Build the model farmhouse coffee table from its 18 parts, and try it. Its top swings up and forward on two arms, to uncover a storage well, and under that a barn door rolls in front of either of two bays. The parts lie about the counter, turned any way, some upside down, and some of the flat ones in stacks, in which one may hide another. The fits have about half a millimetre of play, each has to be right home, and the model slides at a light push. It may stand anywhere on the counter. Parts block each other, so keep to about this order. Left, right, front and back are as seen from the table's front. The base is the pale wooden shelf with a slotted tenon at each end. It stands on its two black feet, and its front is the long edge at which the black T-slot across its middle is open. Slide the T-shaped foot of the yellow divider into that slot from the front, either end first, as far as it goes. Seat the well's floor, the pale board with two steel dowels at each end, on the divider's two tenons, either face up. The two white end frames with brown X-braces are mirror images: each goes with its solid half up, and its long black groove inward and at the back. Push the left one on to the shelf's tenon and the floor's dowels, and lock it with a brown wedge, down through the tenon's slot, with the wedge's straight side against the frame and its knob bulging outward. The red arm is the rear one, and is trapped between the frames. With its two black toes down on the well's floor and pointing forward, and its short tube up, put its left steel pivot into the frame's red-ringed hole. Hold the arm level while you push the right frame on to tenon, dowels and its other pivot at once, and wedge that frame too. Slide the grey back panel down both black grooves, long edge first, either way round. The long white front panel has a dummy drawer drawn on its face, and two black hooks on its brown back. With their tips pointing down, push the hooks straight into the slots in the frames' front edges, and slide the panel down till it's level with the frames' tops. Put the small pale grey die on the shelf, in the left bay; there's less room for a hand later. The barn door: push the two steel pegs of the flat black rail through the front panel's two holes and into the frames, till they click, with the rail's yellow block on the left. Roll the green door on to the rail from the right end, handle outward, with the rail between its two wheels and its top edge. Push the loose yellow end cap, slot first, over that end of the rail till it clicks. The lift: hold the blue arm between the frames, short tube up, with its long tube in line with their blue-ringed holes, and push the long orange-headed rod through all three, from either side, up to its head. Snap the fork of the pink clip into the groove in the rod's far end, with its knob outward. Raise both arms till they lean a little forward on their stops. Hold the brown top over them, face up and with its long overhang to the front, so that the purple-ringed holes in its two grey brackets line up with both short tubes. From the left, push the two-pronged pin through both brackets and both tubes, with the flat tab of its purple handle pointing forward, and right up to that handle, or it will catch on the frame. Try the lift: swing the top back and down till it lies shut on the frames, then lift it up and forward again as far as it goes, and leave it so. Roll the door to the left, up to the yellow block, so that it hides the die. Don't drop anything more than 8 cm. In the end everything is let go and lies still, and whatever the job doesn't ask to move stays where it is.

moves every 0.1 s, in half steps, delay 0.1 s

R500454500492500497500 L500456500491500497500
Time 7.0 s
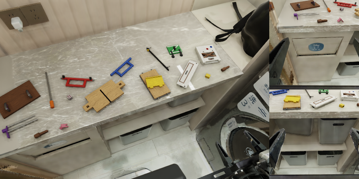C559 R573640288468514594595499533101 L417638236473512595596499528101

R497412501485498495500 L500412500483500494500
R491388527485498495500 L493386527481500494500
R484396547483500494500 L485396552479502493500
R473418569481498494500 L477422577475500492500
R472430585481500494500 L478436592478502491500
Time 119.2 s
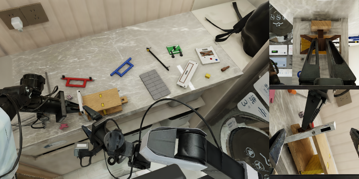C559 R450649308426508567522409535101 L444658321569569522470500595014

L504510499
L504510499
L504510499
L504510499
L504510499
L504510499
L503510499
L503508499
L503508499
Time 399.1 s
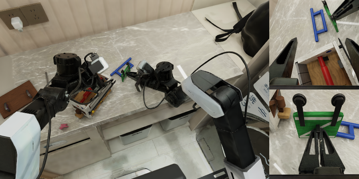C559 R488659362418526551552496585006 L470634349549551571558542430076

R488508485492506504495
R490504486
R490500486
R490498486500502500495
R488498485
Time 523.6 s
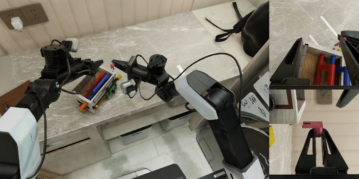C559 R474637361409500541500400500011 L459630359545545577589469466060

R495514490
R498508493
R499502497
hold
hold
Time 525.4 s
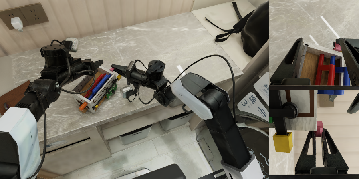C559 R473642360408499539501400499012 L459630359545545577589469466060

R500508500
R502508501
R502508501
R502508501
R500508500
R500508500
R502504501
R502504501
R500502500
hold
R500498500500500500514
R499496502502500501507
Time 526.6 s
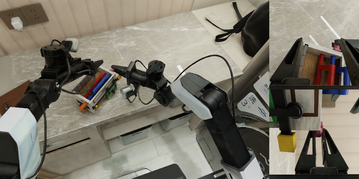C559 R473643360408499539501400500014 L459630359545545577589469466060

R501496503
hold
hold
hold
R524496491 L481496494499486504462
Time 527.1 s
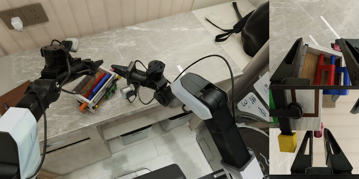C559 R473643359408499539501400500018 L459630359545545577589469466060

R547494480 L461492489495472509462
R548496482491500501500 L447494482495470509477
R538494487485500501500 L437494481496472507495
R524496491487500502500 L446504484494478504500
R517496493482498503500 L444510486496480505500
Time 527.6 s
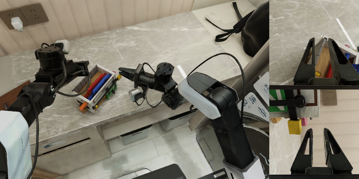C559 R482643356408502538501400508018 L446630357522551583596474490022

R516498495476498503500 L438516484496478507500
R517494499477498501500 L435518481494478506500
R515494499476498503500 L432514482496478505500
R517494499476500503500 L432516482496478505500
R517496499476500503500 L435520481494480504500
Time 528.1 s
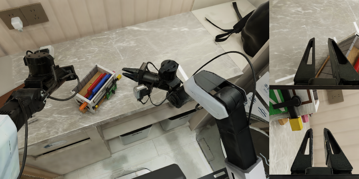C559 R485643355407507535503404529018 L430635353504555583597480509022

R517494499476500503500 L434522483496480505500
R517496499474500502500 L430522481496478507500
R517494499476500503500 L435524481494480504500
R519494500476500503500 L436526483494480504500
R519494500476500503500 L434530483496480507500
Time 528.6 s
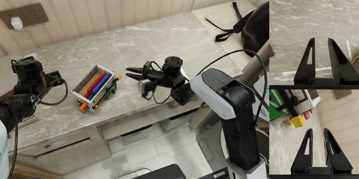C559 R489643354406513532505414550018 L414641348486559580595485527022

R518492502476500503500 L436532483496480505500
R518492502476500503500 L435536481494478504500
R520492502476502503500 L432534482494478506500
R518490502476502503500 L438532484494480506500
R520490502476502503500 L438538484494476506500
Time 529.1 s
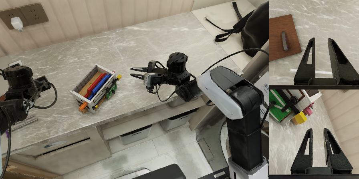C559 R493642354406518528507428569018 L398647344469560574589491545022

R522490505473502504500 L437542481494474506500
R520492504478502503500 L448538485494478504500
R522492505473502504500 L452540486494474506500
R525490502467502504500 L453542489493470508500
R528488505465504503500 L472530495494482504500
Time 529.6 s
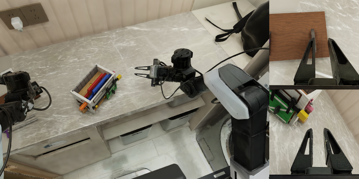C559 R498642354405522524510449585018 L384655340448560561576499565022

R528486505465504505500 L492514499496494501500
R529488507465504505500
R529490507465504505500
R529488507465504505500
R528488505465504503500
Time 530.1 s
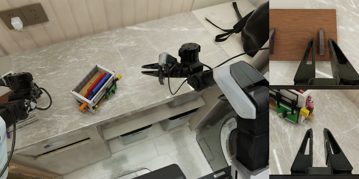C559 R505640355405524518514481597018 L383658340447562558574501567022

R527488507465506503500
R527486507465506505500
R527488507465504505500
R527490507465504505500
R525492506463506505500
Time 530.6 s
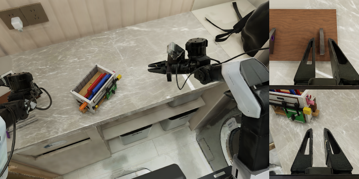C559 R511638356404526513517515597018 L383658340447562558574501568022

R525496506463506505500
R523494506465506505500
R523492506465506503500
R523494506463504503500
R522494505465506505500
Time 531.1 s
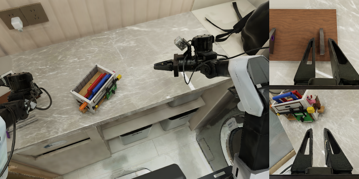C559 R517637356404525508520547586018 L383658340447562558574501568022

R515498505480504504500
R511498504482502503500
R512498502474504502500
R513496504476504503500
R514496502475504505500
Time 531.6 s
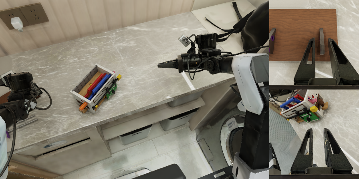C559 R520636357403524506521565573018 L383658340447562558574501568022

R516498503471504505500
R512500502478504503500
R505500504491502501500
hold
hold
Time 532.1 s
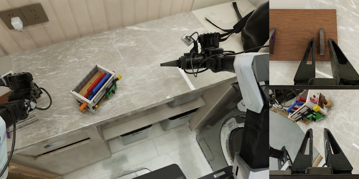C559 R522636357403522505520576562018 L383658340447562558574501568022

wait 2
L495520509502502501500
L489538520
L490542518
L490544511
L493520508
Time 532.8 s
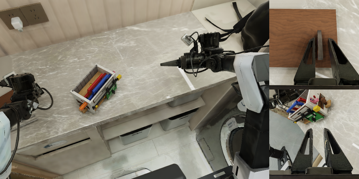C559 R522635357403522505520576562018 L382664343447561558574500567022

L495506503
L497498501502502501478
L497498501499502502478
L498500499499502502492
L498502499500502500494
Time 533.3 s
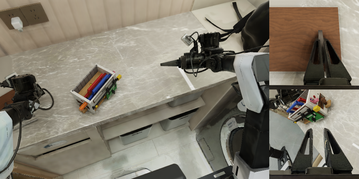C559 R522635357403522505520576562018 L381665344447561559574500567007

L498500499500500500494
L498500499500500500494
L498490499
L499482497
L500464500
